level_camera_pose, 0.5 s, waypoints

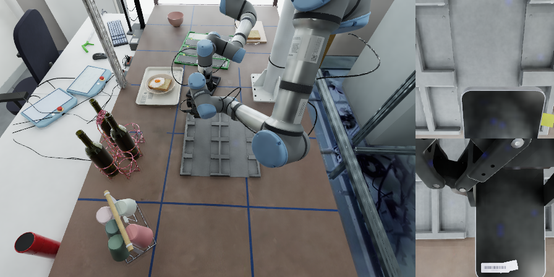R -20 897 953, 0 100 0, -100 0 4, 7. L -45 909 851, 2 94 35, -100 0 5, 76. Camera 995, -1 82 58, 100 1 0
R495724488500600500400500504007 L489727463502594535400500505076

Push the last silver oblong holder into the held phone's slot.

R495724488500600500400500504046 L489727463502594535400500505036
